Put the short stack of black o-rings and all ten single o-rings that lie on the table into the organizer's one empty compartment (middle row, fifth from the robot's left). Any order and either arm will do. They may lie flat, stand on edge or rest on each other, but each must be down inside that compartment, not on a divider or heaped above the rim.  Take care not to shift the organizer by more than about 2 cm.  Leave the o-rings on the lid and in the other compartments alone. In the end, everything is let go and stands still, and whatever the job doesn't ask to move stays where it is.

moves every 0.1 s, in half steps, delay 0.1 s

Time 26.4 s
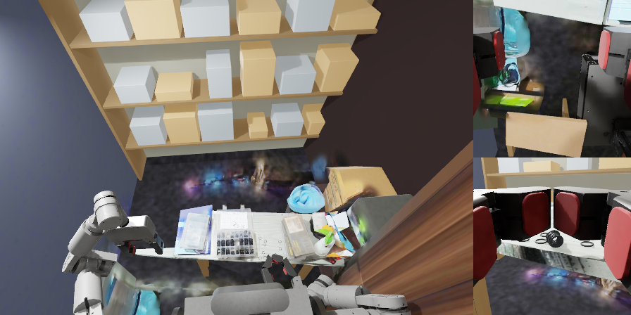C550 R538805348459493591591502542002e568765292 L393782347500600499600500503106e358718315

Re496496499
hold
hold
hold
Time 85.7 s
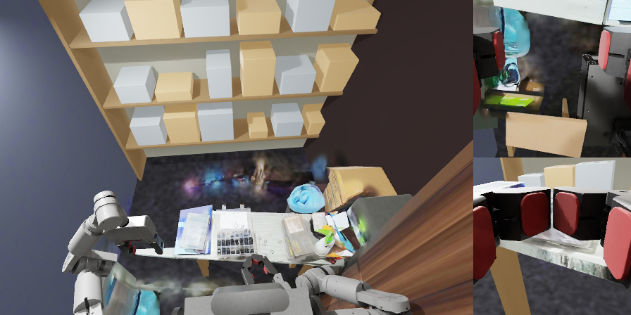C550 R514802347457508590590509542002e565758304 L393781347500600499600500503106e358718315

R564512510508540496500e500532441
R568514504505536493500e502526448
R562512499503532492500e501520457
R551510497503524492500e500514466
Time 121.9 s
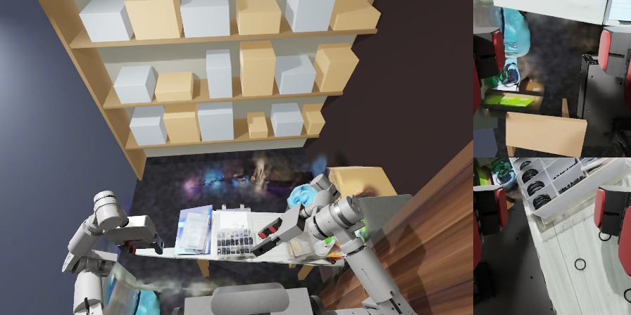C550 R525801362438577485533543584106e566678330 L393781347500600499600500503106e358718315

R505502493e500504503
hold
hold
hold
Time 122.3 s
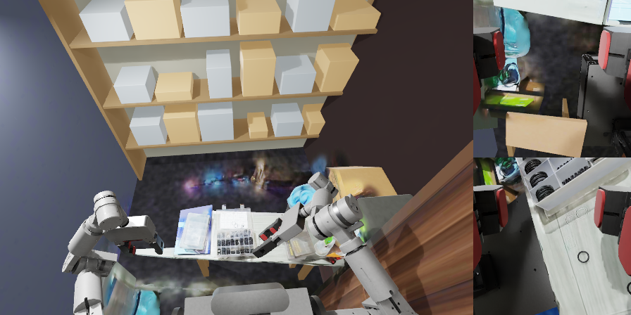C550 R526802361439577482533545583106e566680330 L393781347500600499600500503106e358718315

hold
R499508502e500506503
R493524503e501516506
R492528504e501518506
R496514502e502510504
hold
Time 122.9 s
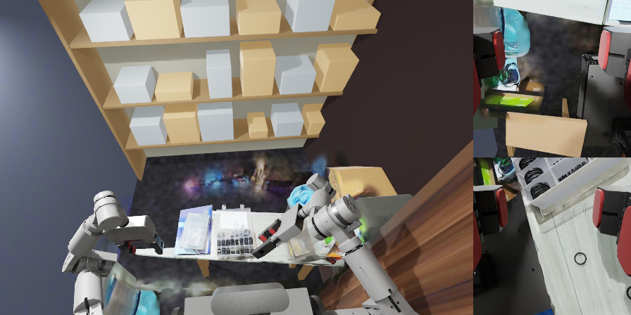C550 R526805361440578482533545583104e566682331 L393781347500600499600500503106e358718315

hold
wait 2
R508502499503502500500e500488497
R521504488505504496500e498468489
R523504482505502493500e496462485
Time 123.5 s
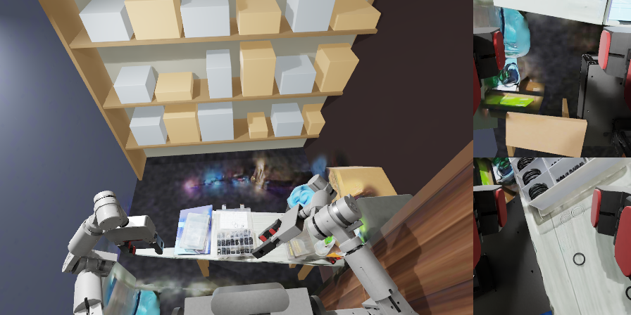C550 R526805361439578484533543584105e566680331 L393781347500600499600500503106e358718315

R512502486e497478490
R505500496
hold
hold
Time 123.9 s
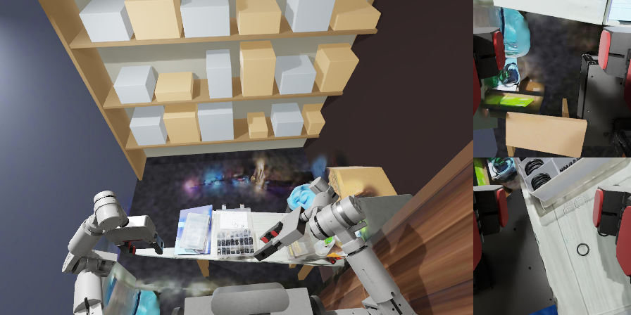C550 R528805359441579485534541584106e566676329 L393781347500600499600500503106e358718315

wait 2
R505502496501502498500e501490496
R516504487505504496500e498470486
R519504484506504495500e497466483
R509502491e497482490
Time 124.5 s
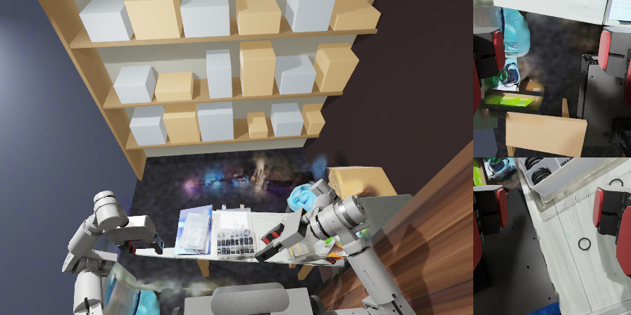C550 R530806357442581489537538585106e566673328 L393781347500600499600500503106e358718315

hold
hold
hold
hold
R500484500e501492496
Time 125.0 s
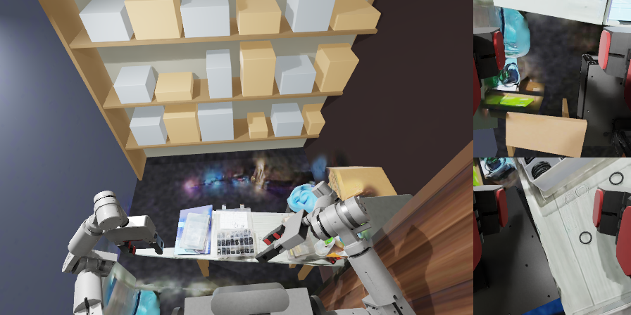C550 R531806356442581489537538585106e565671327 L393781347500600499600500503106e358718315

R499456502e499474484
R498450503e500470483
R499474502e501484491
R499492502
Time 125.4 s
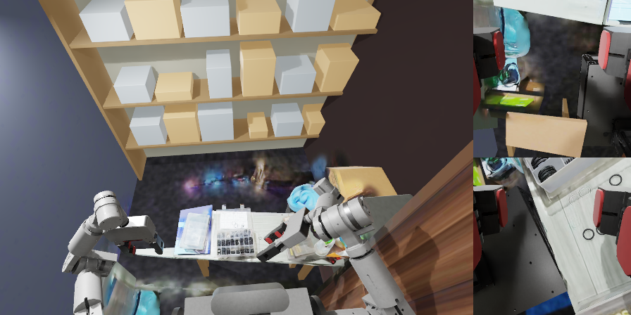C550 R532800357443582489539538584106e565667325 L393781347500600499600500503106e358718315

hold
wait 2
R497498500500500500460
R497496500500500500460
R500498500500500500460e515488503
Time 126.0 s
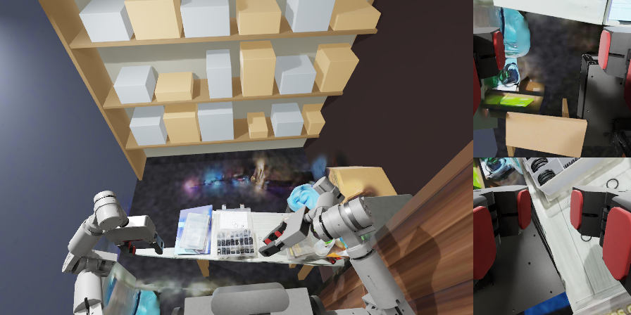C550 R532799357443582490539538584058e565666324 L393781347500600499600500503106e358718315

R500500500500500500460e515488503
R502500501500500500479
R502500501500500500492
hold
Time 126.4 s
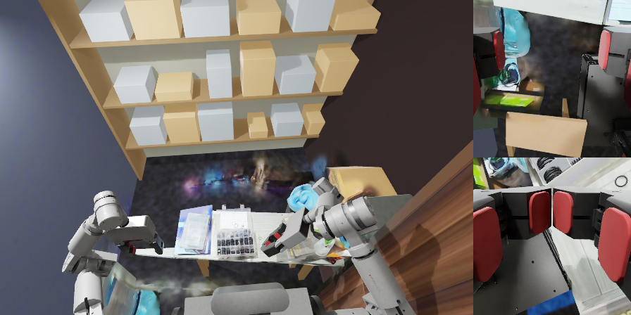C550 R531800355443582488538539584002e567665324 L393781347500600499600500503106e358718315

hold
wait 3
R493498500500500503500e500500500
R474492499502504511500e503498500
R451484500506512519500e504494501
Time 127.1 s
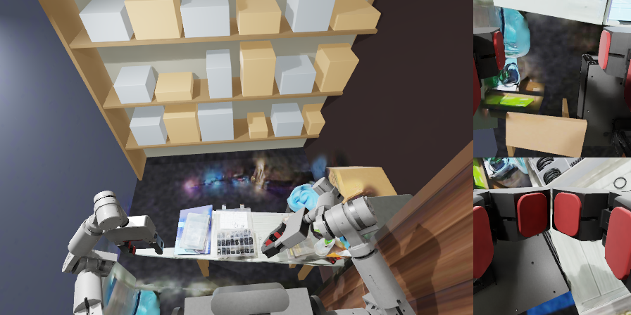C550 R530799356442581489538539584002e567665324 L393781347500600499600500503106e358718315

R439476506512518525500e506490499
R440470516515524528500e509490501
R452470530517530524500e510492502
R471472541518534520500e510492502
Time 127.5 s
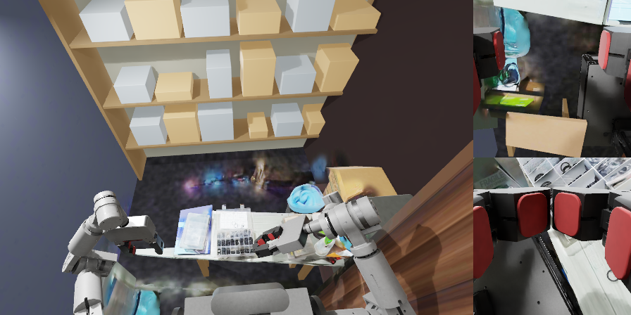C550 R518794357428569505543539581002e568663324 L393781347500600499600500503106e358718315

R495480545518534513500e510492502
R516488540518532505500e510492502
R529496532514530500500e509492501
R531500522510524497500e507494500
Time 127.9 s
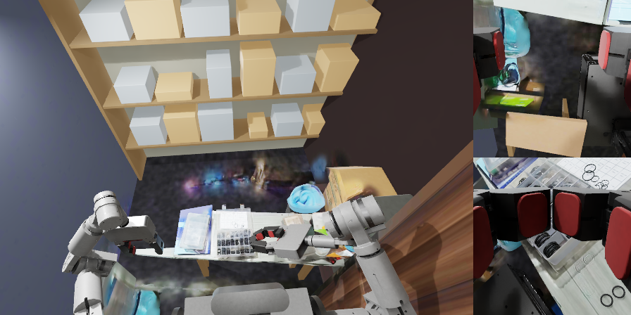C550 R518791365427561531558533574002e570662325 L393781347500600499600500503106e358718315

R521502512505512496500e503494500
R508500506e500498500
hold
hold
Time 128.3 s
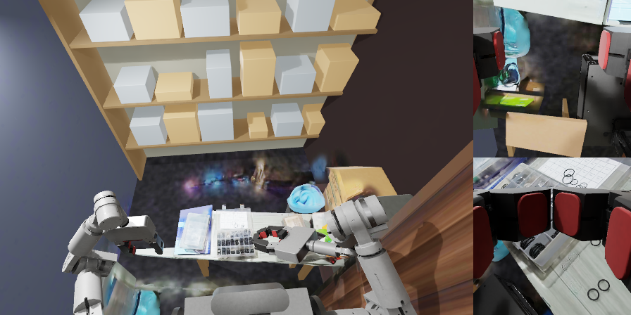C550 R521791368431561539565529570002e571661325 L393781347500600499600500503106e358718315

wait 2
R498500503e499506504
R490502510505502503500e499518512
R482502522509502509500e498536523
R477506530510502510500e495552528
R471506538515502510500e493564531
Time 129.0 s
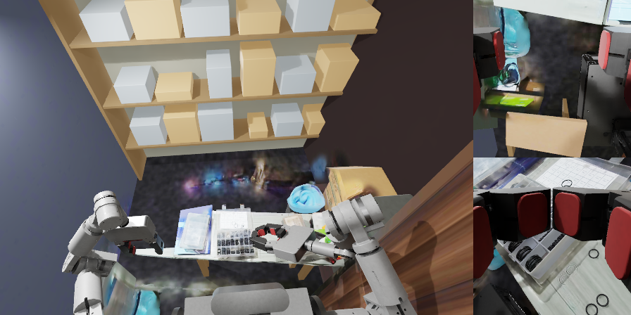C550 R519790372429556543565528571002e571666328 L393781347500600499600500503106e358718315

R473508545521504512500e493580534
R480510549524508512500e491596533
R487510547528510510500e492604526
R499512543531512507500e492616519
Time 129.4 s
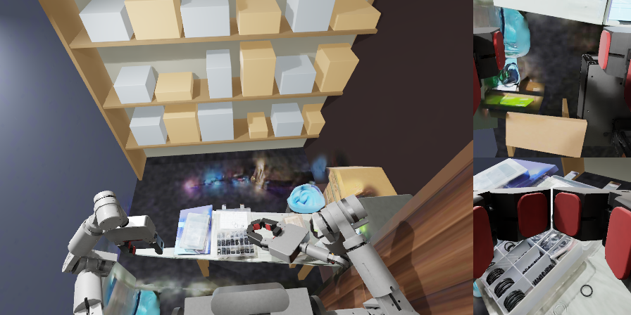C550 R513792383427540555566520572002e569686334 L393781347500600499600500503106e358718315

R512516535535514505500e492626511
R524516524536516501500e494630498
R536518511537518496500e493626485
R546514498539518493500e494626474
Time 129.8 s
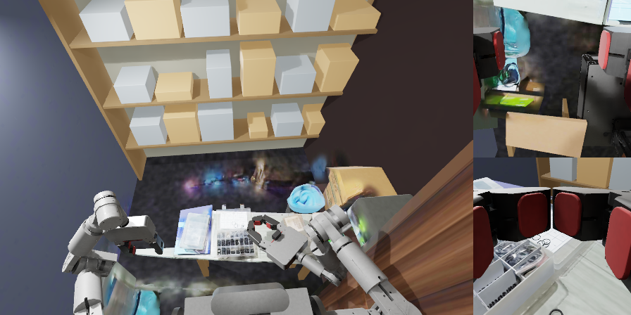C550 R517794389434522572574502568002e568711334 L393781347500600499600500503106e358718315

R551512482538520488500e496618463
R557508467536520484500e497608456
R557504457533520481500e498596450
R555500450531518480500e498586447
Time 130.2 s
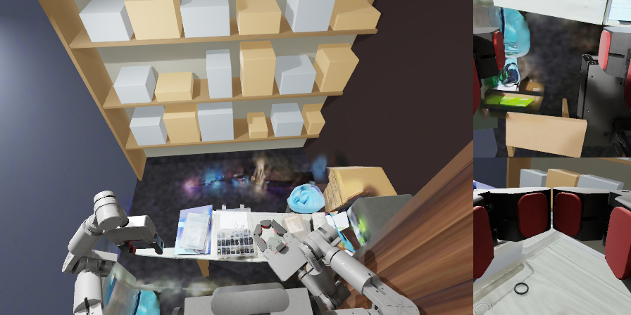C550 R527796384445508583581480556002e567732328 L393781347500600499600500503106e358718315

R552498444527516480500e499574446
R542496447521514481500e497558452
R532494454517512483500e500544458
R524494463514508488500e500532468
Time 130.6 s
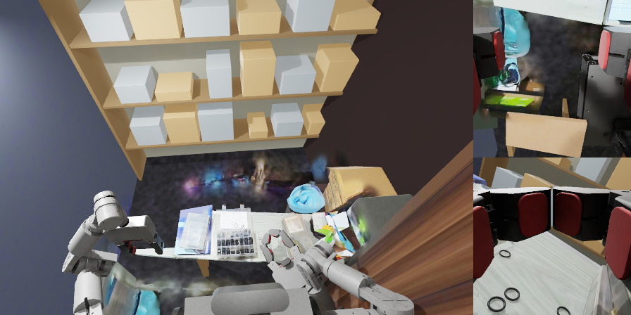C550 R538795373456499590582457539002e566747317 L393781347500600499600500503106e358718315

R513496478507504493500e499520480
R504498491e499506492
hold
hold
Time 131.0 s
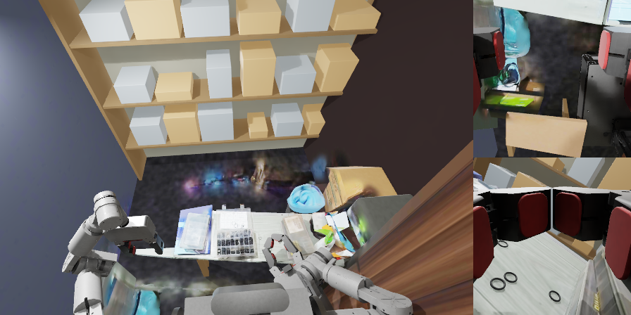C550 R540795369458497591581454536002e566751313 L393781347500600499600500503106e358718315

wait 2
R495504494498502506500e499504494
R482516480492510519500e497514483
R473526466486520534500e496526468
R473530459483528542500e495534455
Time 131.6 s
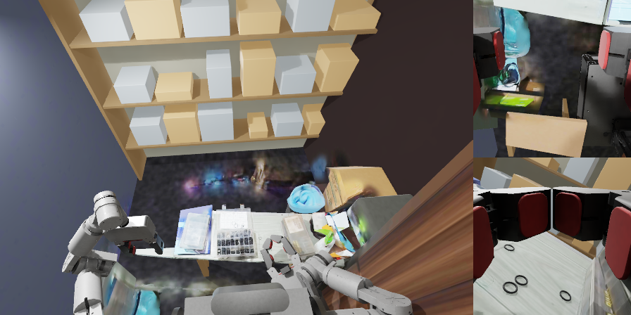C550 R537796367463496593587463533002e566753311 L393781347500600499600500503106e358718315

R485532462482536543500e495536448
R506532470484540540500e496534446
R524530476488540531500e498532447
R530526482492534519500e500524458
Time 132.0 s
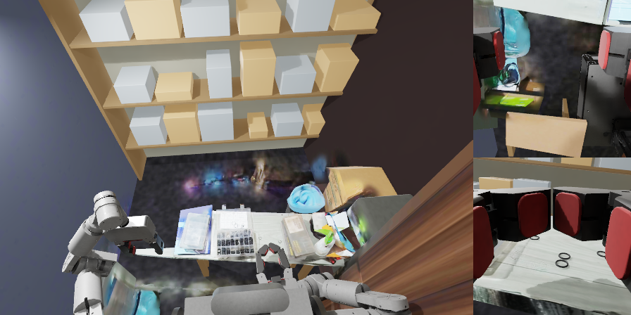C550 R537802360493500600600496507002e565760300 L393781347500600499600500503106e358718315

R522518489495522511500e500514473
R511508495498508503500e500504490
hold
hold
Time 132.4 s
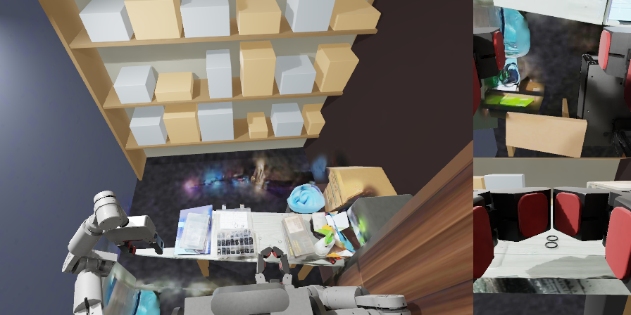C550 R540805359503502600600501497002e565763296 L393781347500600499600500503106e358718315

hold
hold
R500508503499500502540
R503514507499500502540
R502518504500500500514
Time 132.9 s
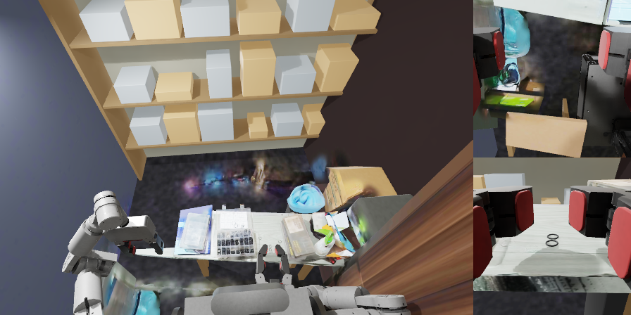C550 R540806359503503600600501497041e565763296 L393781347500600499600500503106e358718315

R500522503498500499505
R500524500e519516491
R500522500499500502513e521518491
R501520498
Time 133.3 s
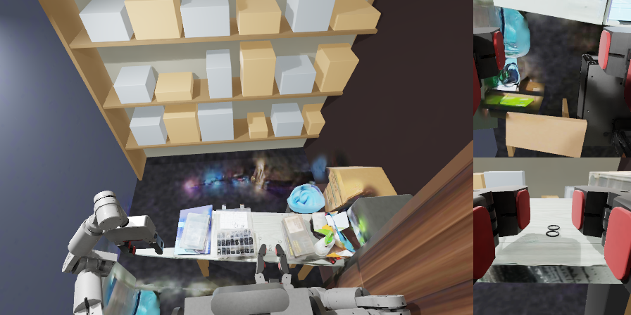C550 R540810360502503600600502497050e567765294 L393781347500600499600500503106e358718315

R500516500
R500512500498500499513
R500512500
R500506500500500500460e512510494
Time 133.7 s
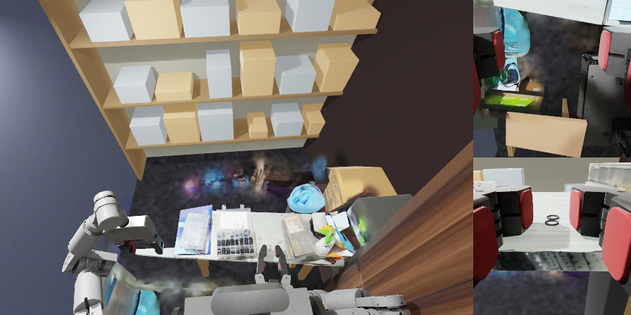C550 R540812360503504600600502497035e568766293 L393781347500600499600500503106e358718315

R501504498500500500471e512510496
R503502500500500500494
hold
hold
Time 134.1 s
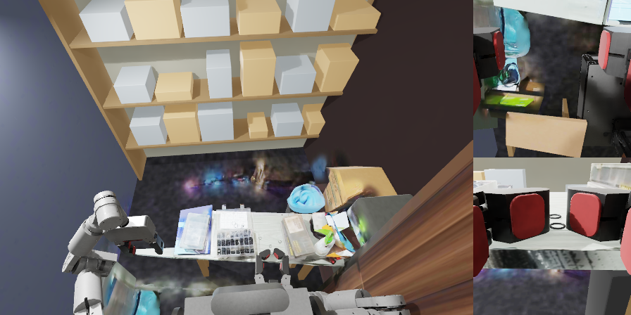C550 R540813360502503600600501498002e570767292 L393781347500600499600500503106e358718315

hold
R500492500
R500482500
R500474500
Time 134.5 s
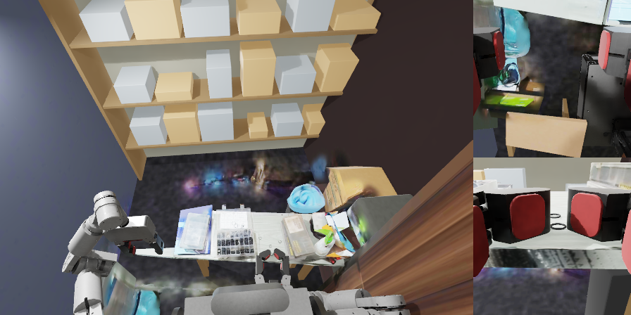C550 R540812359502504600600501498002e570767293 L393781347500600499600500503106e358718315

R500472500
R500470500e509502511
R499470502503500500500e513504509
R497470500
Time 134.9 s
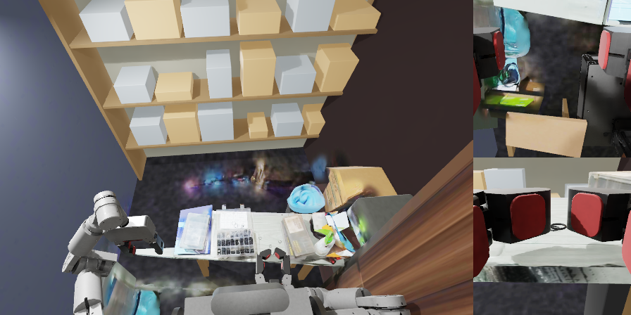C550 R540807359502505600600502498002e570766296 L393781347500600499600500503106e358718315

R500472500
R502480501
R500492500
hold
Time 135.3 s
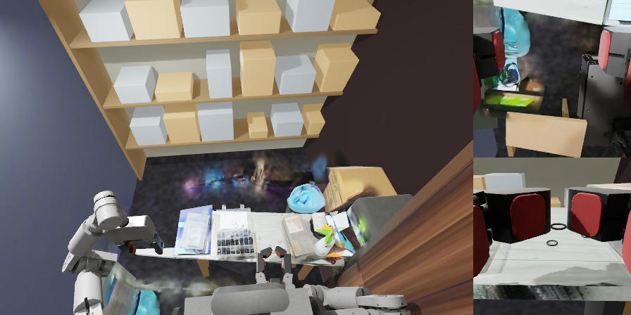C550 R540803359502504600600501498002e571766298 L393781347500600499600500503106e358718315

Re507506497
Re508506499
hold
hold
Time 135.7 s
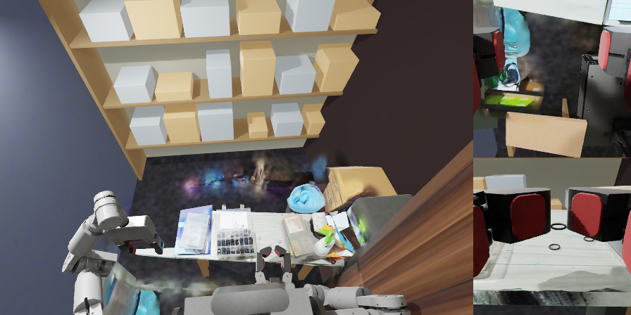C550 R540802359502503600600502498002e571766298 L393781347500600499600500503106e358718315

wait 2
R480500511500494503500e496494509
R424498535499480504500e487476535
R362494554498462506500e477452560
R328486557499452504500e470432574
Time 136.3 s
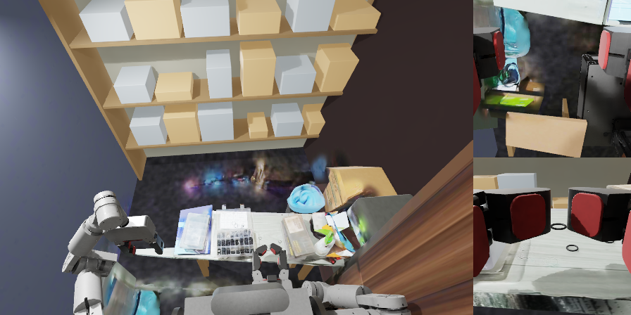C550 R526802365488504599599503512002e569761304 L393781347500600499600500503106e358718315

R330484544498450499500e469424571
R365490525499458494500e475430556
R416492512500472493500e483452535
R468498504501488496500e492480514
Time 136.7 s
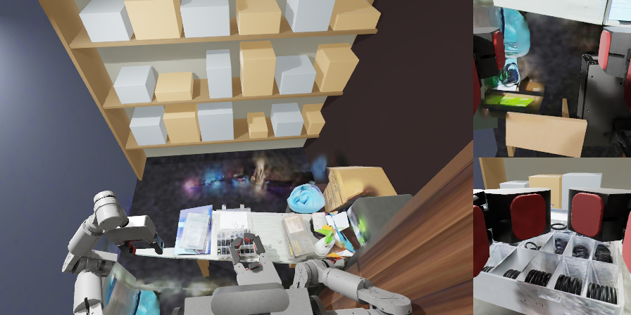C550 R499800372461505592592502539002e565750315 L393781347500600499600500503106e358718315

R493500500
hold
hold
hold
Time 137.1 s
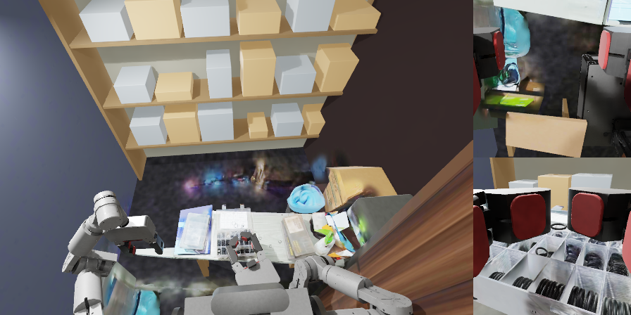C550 R497799372458505591591501542002e564747317 L393781347500600499600500503106e358718315

hold
R495506507
R491510509
R491512509
R491512509e524522500
R493508507e530526502
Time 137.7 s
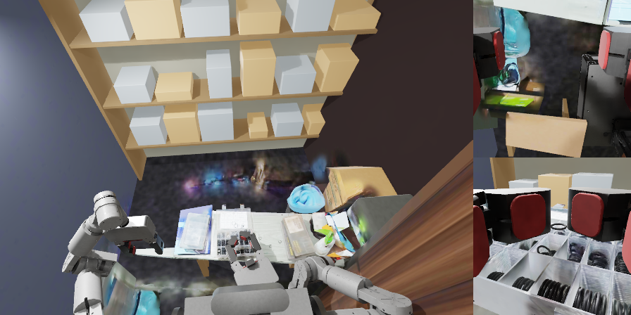C550 R495801374458505591591501542002e564748316 L393781347500600499600500503106e358718315

R496504502
R500506500
R500504500500500500536
R500500500500500500536e522516501
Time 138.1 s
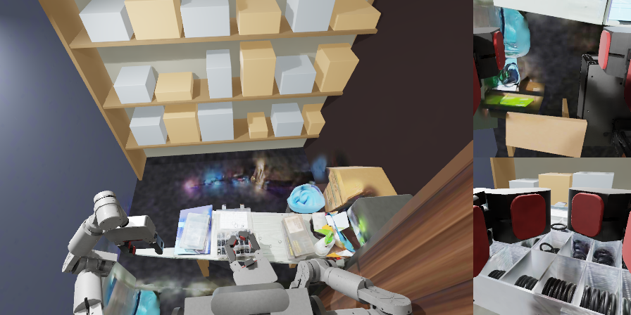C550 R494802374458505591591501542017e568751317 L393781347500600499600500503106e358718315

R500498500500500500508e526520501
hold
R500488500500500500465
R498476499500500500476
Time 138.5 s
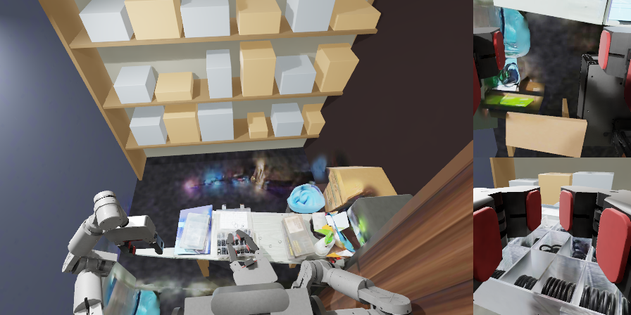C550 R494802374458506591591501542008e571753317 L393781347500600499600500503106e358718315

R500472500e514498512
R500470500e518502513
R498482499500500500505
R500496500
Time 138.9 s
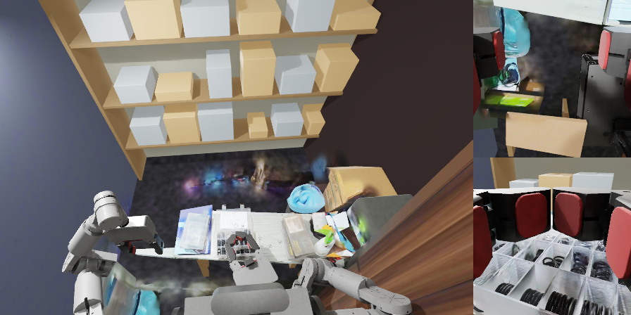C550 R494798373458506591591501542002e573753319 L393781347500600499600500503106e358718315

hold
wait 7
R512504489499502502500e499506492
R544516462497508505500e494522471
R575522428493516507500e486536446
